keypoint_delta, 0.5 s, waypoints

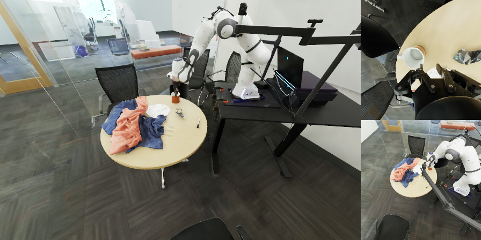R -48 676 1167, -8 98 16, 18 17 -97, 49. Camera 808, 0 66 75, 100 0 0

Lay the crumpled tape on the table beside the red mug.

R523498381572511487468496462
